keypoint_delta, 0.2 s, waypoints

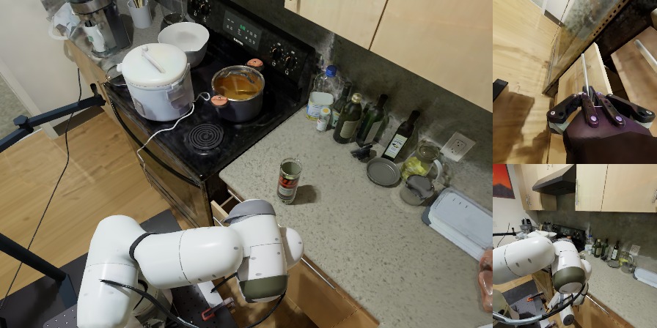R -55 1273 511, -25 52 81, 61 -57 55, 13. Camera 1528, 0 82 57, 100 0 0

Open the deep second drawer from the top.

R499496498489511491507494508
